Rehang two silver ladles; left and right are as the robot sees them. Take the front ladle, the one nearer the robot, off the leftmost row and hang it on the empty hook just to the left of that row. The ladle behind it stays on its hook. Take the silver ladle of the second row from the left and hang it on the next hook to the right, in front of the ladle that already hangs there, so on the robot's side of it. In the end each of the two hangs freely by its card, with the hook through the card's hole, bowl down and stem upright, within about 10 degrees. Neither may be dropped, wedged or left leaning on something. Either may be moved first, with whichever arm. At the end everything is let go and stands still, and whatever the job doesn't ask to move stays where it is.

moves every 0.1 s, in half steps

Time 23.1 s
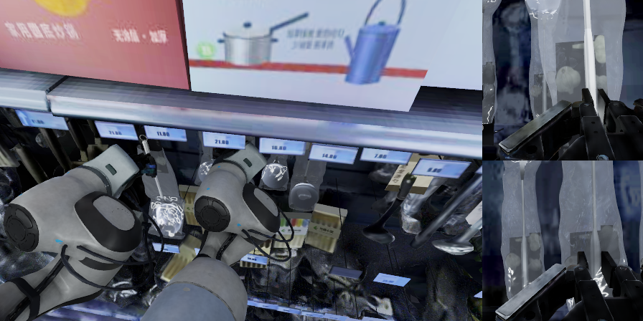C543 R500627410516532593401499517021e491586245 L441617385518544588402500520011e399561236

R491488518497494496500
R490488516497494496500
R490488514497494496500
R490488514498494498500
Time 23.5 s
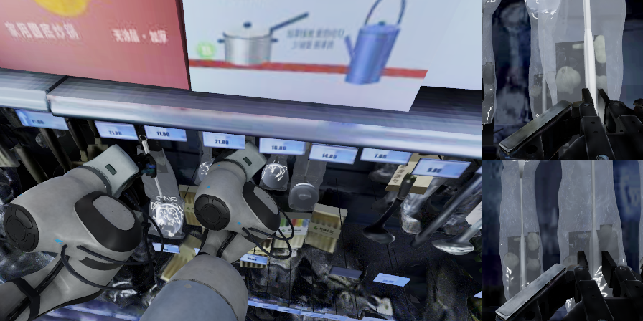C543 R500627411515532594401500516021e492586246 L441617385518544588402500519011e399561236

R492490513
R496492511
R499496506
hold
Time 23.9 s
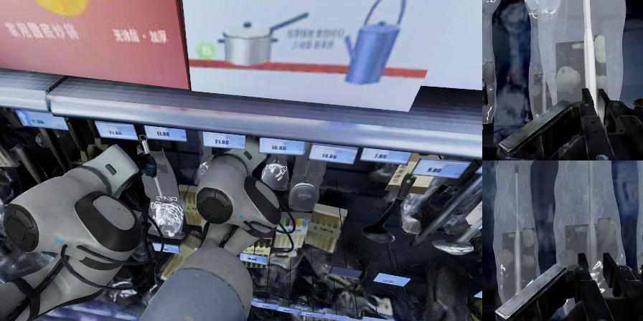C543 R499625412513533593401500514021e494584248 L441617385518544588402500519011e399561236

R498504498
R497504496
R499502496
R502500498
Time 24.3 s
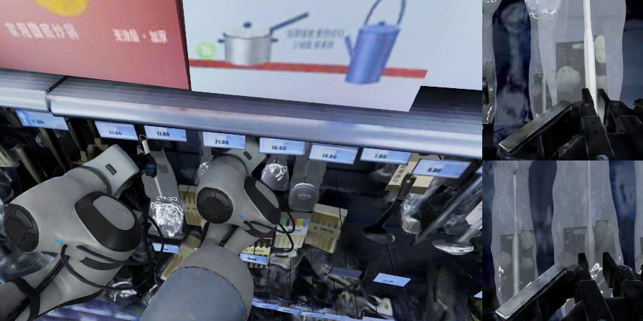C543 R499626412513534593401500513021e494583248 L441617385518544588402500519011e398561236

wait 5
R503498504 Le491498505
R503498510 Le491498505
R503498510502502498479 L500500502500502500528
R503498510502502498479 L500500502500500500528
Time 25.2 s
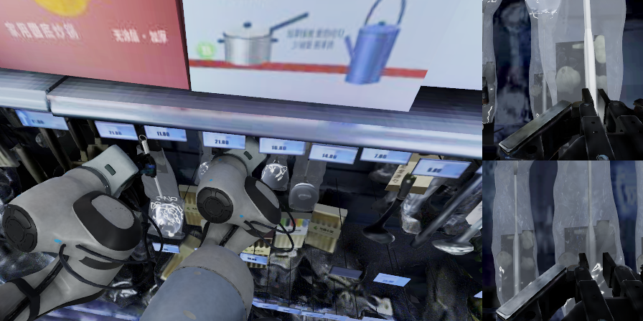C543 R499626412513534593401500514016e494583248 L441617385518543588402500520016e397561237

R501498510502502498479 L500500502500500500528
R501498508502502498489 L500502502500500502519
R499498508502502498489 L500506500500500502506
R499498508502502500489 L500508500
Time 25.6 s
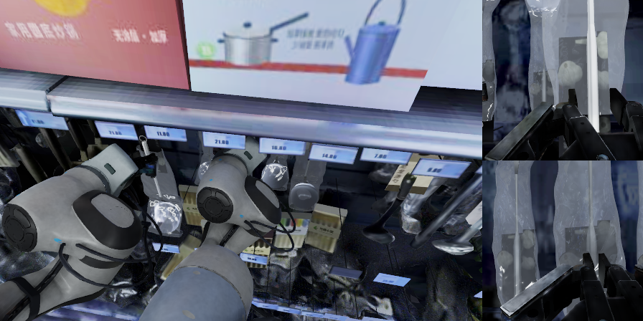C543 R499626413513533593401500514012e494584249 L441616385518543589402500519039e397561237

R499498506 L500506500e504500497
R499498504 L500506500e505502495
L498504498
L495506497
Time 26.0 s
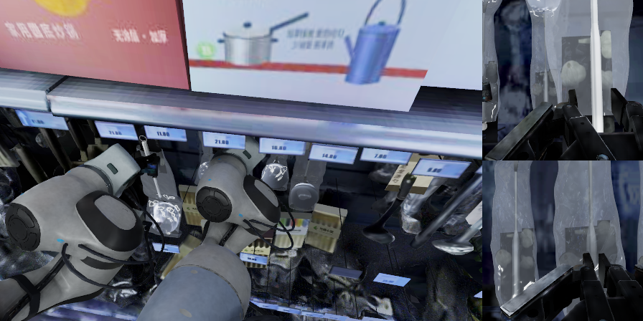C543 R499626414514533594401501514012e493585249 L442617386518543589402499520039e397561238

L493506497
L495504497
R499494492 L496500484498500500508
R498490486502500500490 L498498472496502501508
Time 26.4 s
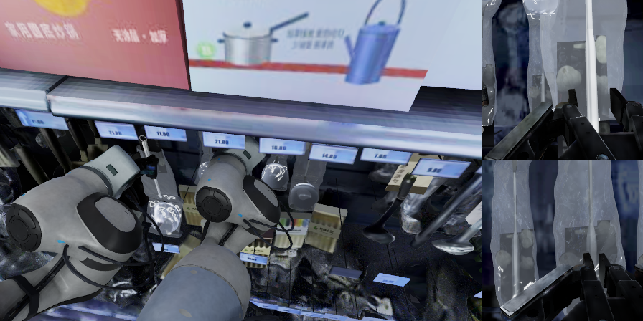C543 R499626414514532594401500514012e493585249 L441619385517545588402500519043e401562235

R494490462 L482496448490502501532
R491490441 L463482429488502502525
R492492436504500499490 L450474427492500503524e650672313
R494494422 L422476423497498505524
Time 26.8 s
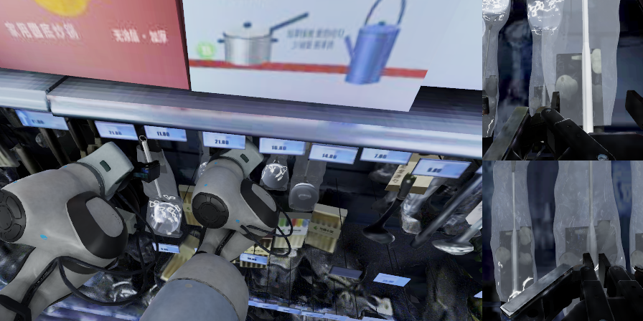C543 R497625409513531594401500514012e492585244 L437619381517552583402501519072e422574218

R497498415504502499490 L415480430501500504512
R501500425 L437484447500504500512
R500500421 L436484467
R502502419504502497490 L431480482
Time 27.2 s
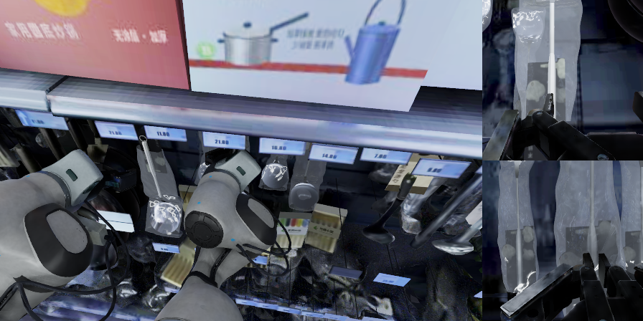C543 R495624401513530595401499514012e492587235 L425618374515554583402500517084e428586207

R505502428 L440480491e511514494
R504504419 L463482494502506500500e517512495
R505504410503502495490 L487482494502506502500
R503504402 L503480493504506501500
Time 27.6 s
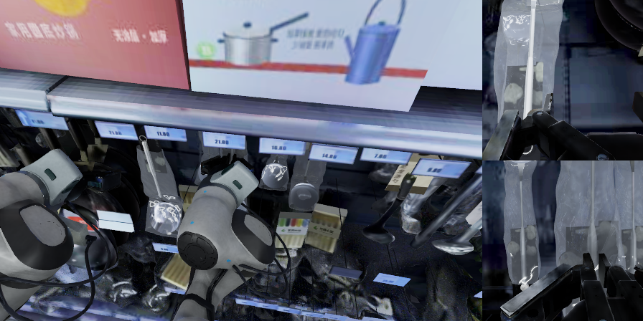C543 R493624392513528595401499514012e493590225 L417619374514555582401501517084e429586208

R502504394 L511476494506508501500
R502504392503502495490 L515474494506508501500
R502504391 L515474494506508501500e517520489
R504500408505502495490 L513476494506506499500e521520491
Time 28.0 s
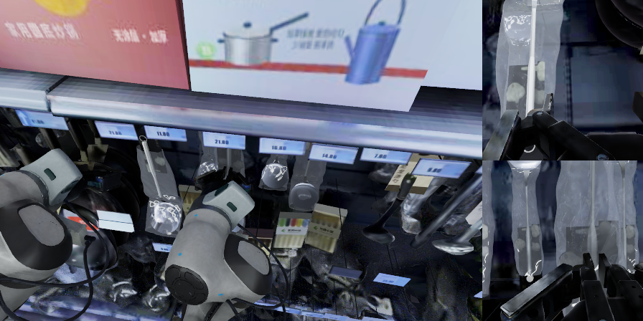C543 R491623379513527595401499514012e496595211 L418618374515555582402500519084e430587207

R509492424505500495490 L510480497504504499500
R512494433505500495490 L504488497
R515498437503500495490
R533500440
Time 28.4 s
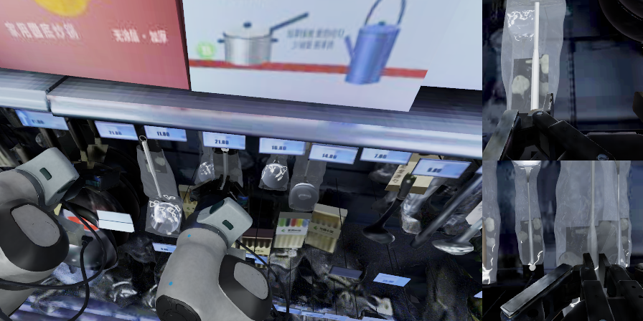C543 R490621370513523596401499514012e500600201 L419615373516553583402499520084e432590206

R552498442 L501504504
R582498451 L501504504
R605502460495502495490 L499504504e517500507
R593510470493502493490 L498504502e521500507
